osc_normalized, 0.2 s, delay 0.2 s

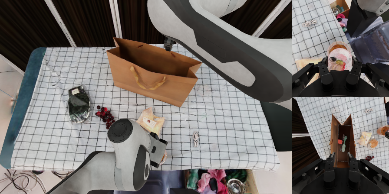R 613 -73 399, 6 -2 -100, -96 28 -7, 34. L 262 -36 115, -13 -32 -94, -92 38 -1, 61. Camera 234 11 840, 37 -1 -93, 3 -100 3

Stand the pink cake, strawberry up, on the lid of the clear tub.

[0.000, 0.000, 0.000, 0.000, 0.000, 0.000, 0.21, 0.000, 0.000, 0.000, 0.000, 0.000, 0.000, -0.44]
